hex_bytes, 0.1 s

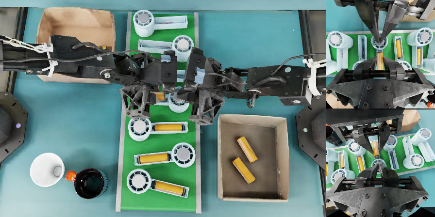R 43 684 229, -66 74 13, 20 1 98, 0. L -26 696 233, 43 90 -2, -3 -1 -100, 20. Camera 781, -1 96 27, 100 1 0

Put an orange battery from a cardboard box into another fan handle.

800800800800800800FFF7F9804804800800800FFF
